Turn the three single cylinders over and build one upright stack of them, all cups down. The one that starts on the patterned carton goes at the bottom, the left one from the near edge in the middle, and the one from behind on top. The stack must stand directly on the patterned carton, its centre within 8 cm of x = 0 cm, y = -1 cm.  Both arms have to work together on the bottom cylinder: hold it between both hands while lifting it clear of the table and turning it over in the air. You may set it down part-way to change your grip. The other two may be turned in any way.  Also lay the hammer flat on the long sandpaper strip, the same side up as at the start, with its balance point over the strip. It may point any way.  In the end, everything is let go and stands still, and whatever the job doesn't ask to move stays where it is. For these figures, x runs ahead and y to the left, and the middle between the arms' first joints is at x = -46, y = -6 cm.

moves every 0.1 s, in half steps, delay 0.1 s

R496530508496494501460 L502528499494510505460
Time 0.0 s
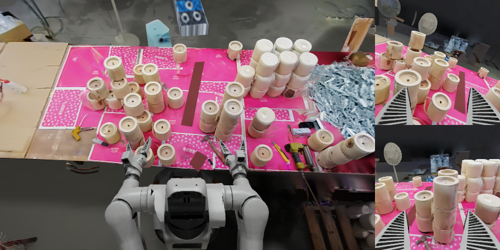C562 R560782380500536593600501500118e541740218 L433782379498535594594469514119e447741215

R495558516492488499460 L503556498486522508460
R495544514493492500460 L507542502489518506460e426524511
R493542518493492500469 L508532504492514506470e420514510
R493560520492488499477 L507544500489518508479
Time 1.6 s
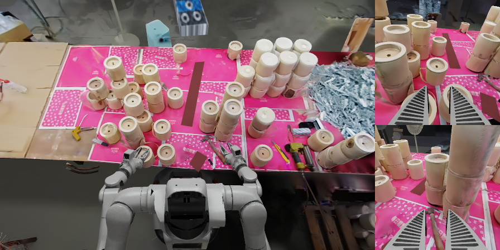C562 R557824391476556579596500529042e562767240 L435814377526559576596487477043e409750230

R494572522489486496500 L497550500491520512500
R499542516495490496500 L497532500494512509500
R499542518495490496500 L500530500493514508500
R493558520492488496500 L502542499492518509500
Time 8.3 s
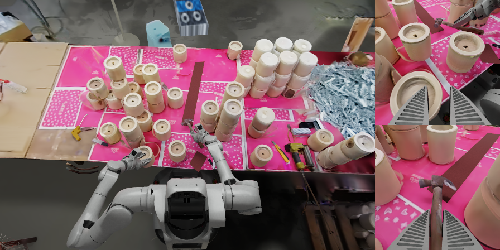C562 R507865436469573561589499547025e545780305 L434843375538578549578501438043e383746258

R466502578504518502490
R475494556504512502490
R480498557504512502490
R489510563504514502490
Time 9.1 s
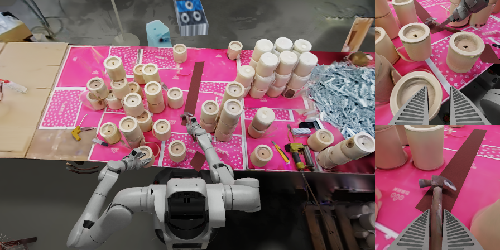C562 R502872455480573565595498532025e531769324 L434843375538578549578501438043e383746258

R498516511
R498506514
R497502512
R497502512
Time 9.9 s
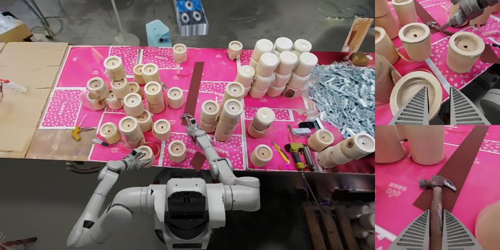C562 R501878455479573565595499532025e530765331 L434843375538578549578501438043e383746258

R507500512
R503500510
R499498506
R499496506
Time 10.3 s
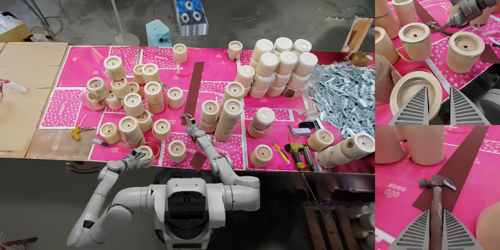C562 R502879456479573565595499531025e530763333 L434843375538578549578501438043e383746258

R498496504
R498496504
R498496504
R498496504
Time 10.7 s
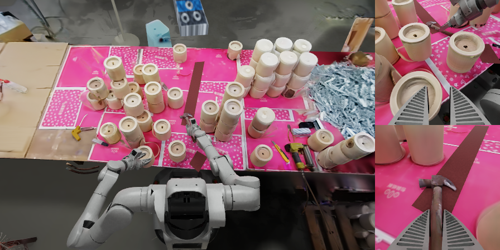C562 R502879456479573566595499531025e530763333 L434844375538578549578501438043e383746258

R500496503
R500496503
hold
R500504497
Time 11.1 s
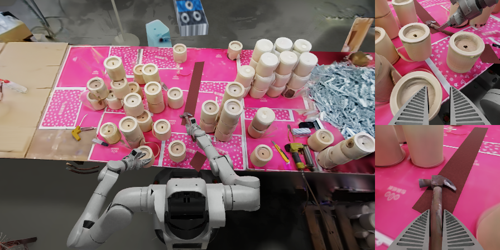C562 R501878457479572566595499531025e530763333 L434844375538578549578501438043e383746258

R500504497
hold
R500496503
R500498503
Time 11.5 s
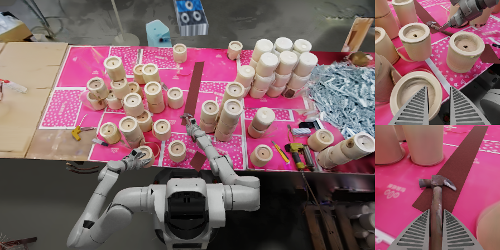C562 R502879456479572566595499531025e530763333 L434844375538578549578501438043e383746258

hold
hold
hold
hold
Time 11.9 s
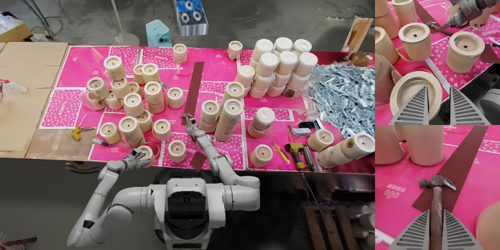C562 R502879456480573566595499531025e530763333 L434844375538578549578501438043e382746259

R498498501500500500520 L510498510498506501460
R498498501500500500520 L519496518498512501460
R498492501500500500518 L522490529498516501477
R502490499 L524490532498518501500
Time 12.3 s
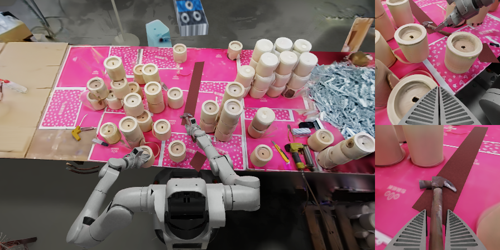C562 R501878457479572566595499531040e531764333 L436844377540579546575501434000e381746263

R510480480 L526488535500518500500
R513468468 L526486535501518502500
R510476440 L528486537501518502500
R505490419 L526486538501518502500
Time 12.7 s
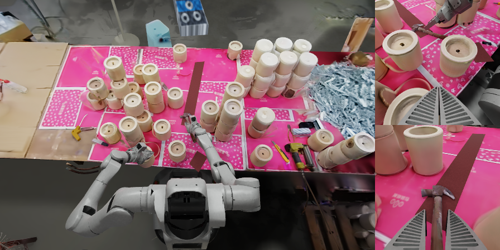C562 R501869456479571567595500530042e533770324 L442843382545580539566500425000e378745275

R506508438 L513488530501510502500
R515508439500494497500 L510488527501508502500
R520496430504490499500 L516494521500512500500
R524500415504488499500 L515492526501512502500
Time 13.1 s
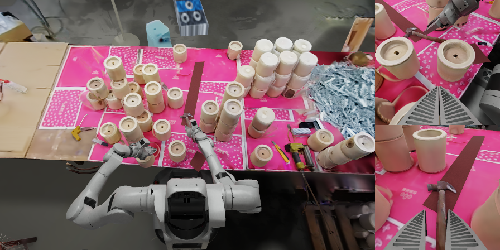C562 R501865446477570568595500533042e537777310 L446842386548581535559500419000e377745284

R528504414506484501540 L514492529501512502500
R533504413508480501540e579522416 L516490528501512502500
R535502416508478501540e585514419 L516490531501512502500
R533504418507478502540 L517492530501512502500
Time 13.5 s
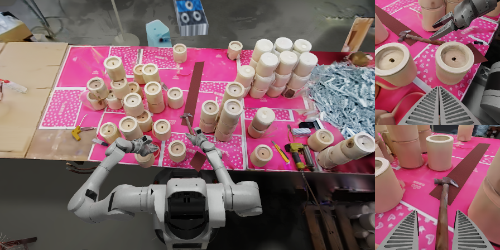C562 R505863432467564569590499543082e549782293 L449842390550582530552500414000e377745292

R536502421508480504531 L516490531501512502500
R537502420509480506515 L517490530503512500500
R524506445504486502500 L510490523503508500500
R521508444504486502500 L513494520503508500500
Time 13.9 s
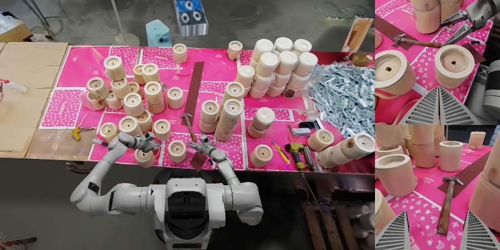C562 R511861418455558568583499555117e563781281 L452841394551582526545500411000e378745300

R518500434509482506500 L517500520501510502500
R525506419509480506500 L521496524501512502500
R513512413506480505500 L522496529501512502500
R498514414505480506500 L522498529502512499500
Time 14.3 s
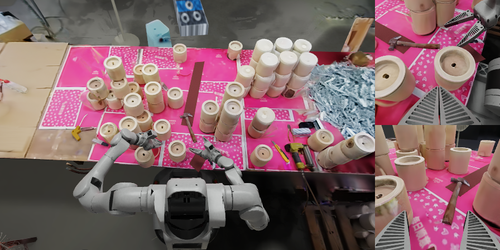C562 R513859407445551566576498565118e570779273 L455842397552583521538500408000e380745306

R492514416506480508500 L522498529502512499500
R476514431506480508500 L521502524501512502500
R459516441506480508500 L521504524501512502500
R453512453505482506500 L518504521502512499500
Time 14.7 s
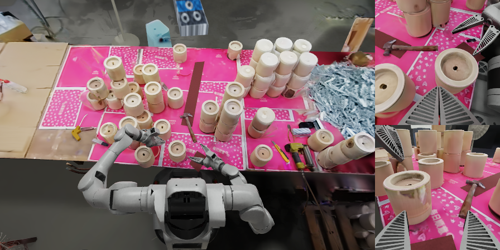C562 R509860392433544560566499575118e573778269 L459844400552584517530500405000e383746314

R467508470505486504500 L513500518502508499500
R470510480502490503500 L511504512500506500500e504488525
R470510483501492502500 L510506507500506500500e502486523
R472508486500494500500 L504500515503504500500
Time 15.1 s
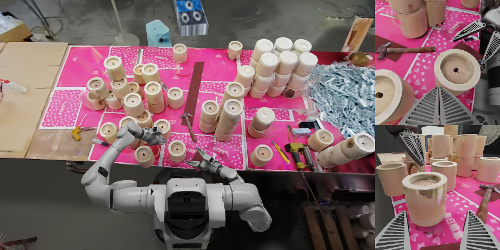C562 R502861387426539555560499580118e572778271 L462846402553584513524500403000e385746319

R478508487 L506500508502504499500
R480510487500496500500 L508504504
R484510489 L505504504500504500500
R488510491502496499500 L506502501e500490513
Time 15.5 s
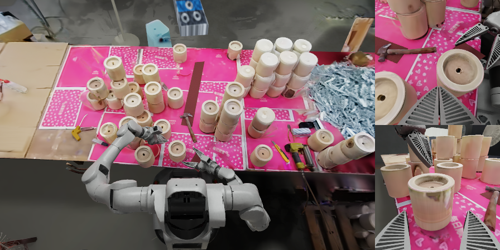C562 R497861386425538554558499581118e570779272 L462847404553584513523500403000e386745321

R487508490 L505500504e500488513
R488508491 L502498506502502499500
R488508491499496498500 L504498505502504499500
R491508492 L506500501
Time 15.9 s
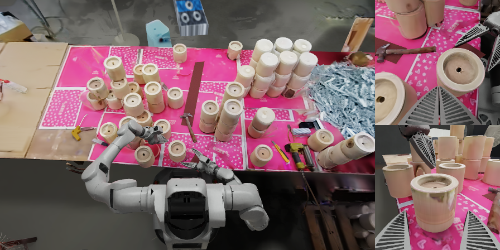C562 R495861385424537553557498582118e569779273 L462848404553584512521501402000e386744323

R496510491 L506498501
R497510490 L504500499
R498510491
R498508491
R498508491
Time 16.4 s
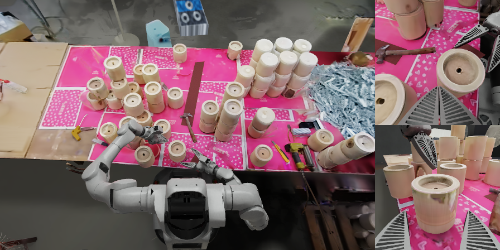C562 R495862385424537553556498583118e569779273 L463848405554584512520501402000e386744323

R498508494
R499506496
R500504497
hold
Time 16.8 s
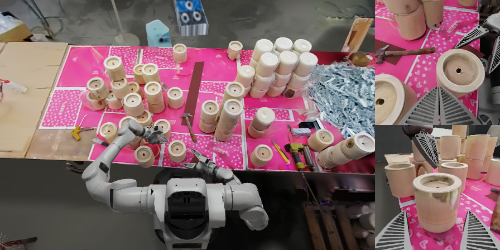C562 R494862384424538552556498583118e569779273 L463848404554584512520501402000e386744324

hold
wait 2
R476510515 L498528501500500500505
R454520532 L496558501
R462514533 L498548501
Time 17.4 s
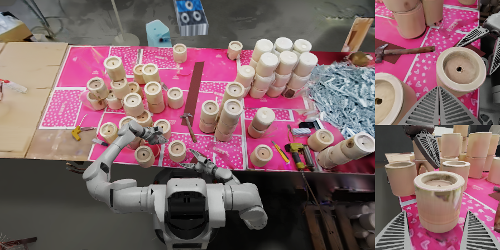C562 R491865385423539551555499583118e567780275 L462851404554584511519501402000e387745324

R471506534 L503548500
R468508531 L504564499
R475504526 L505550496
R481498522 L509534498
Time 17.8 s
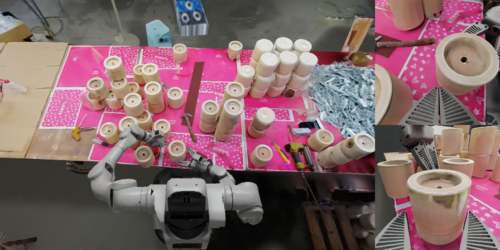C562 R485868390424539551555499583118e562782281 L463863404554584511520501402000e391749326

R483496518 L508536497
R487496512 L511528494
R490498507 L511516494
R494498505 L508508494
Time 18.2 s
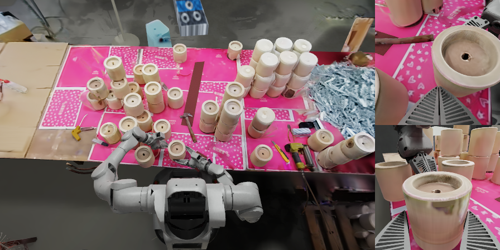C562 R482867393424538552556499583118e560782283 L464868404554584512520501402000e394751326

R495498504 L505504494
R494498502501500502495 L507502492
R494498502501500502495 L508502491
R496498501501500502493 L510502490
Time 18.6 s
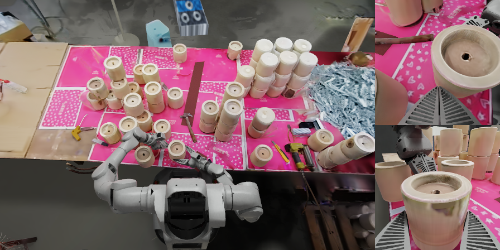C562 R482867393424538552556499583117e559782284 L464869404553584512520502402000e394751326

R494498499500500500505 L512502489
R496478501502498503500 L514486489501496484500
R496460501504498505500 L518472487504492469500
R504430505503498508500 L527448490507490462500
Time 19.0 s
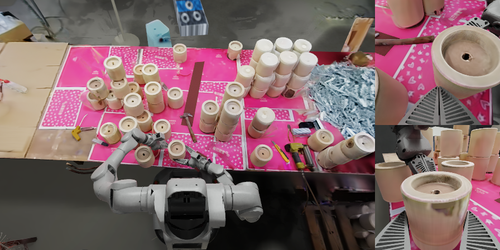C562 R482866393424538552556498583117e560782283 L465867404557581515522502403000e393752324

R509408506504498509500 L534434489507490462500
R520392510507500510500 L544424492507490462500
R524388509506500511500 L550424490507490462500
R530388510506498511500 L556422491510490463500
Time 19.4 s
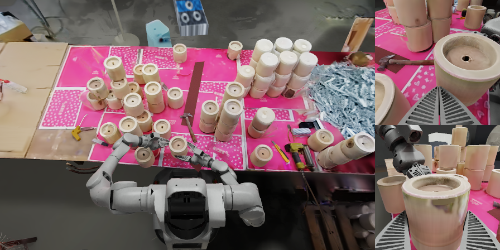C562 R486850395422534552555498583117e567780277 L470854405574563525532501405000e389753315

R533392510506498508500 L558422491511492464500
R526410508506498508500 L553440488512492463500
R520426507504500509500 L548454487511492462500
R507456502503500508500e501498492 L532478483505496476500
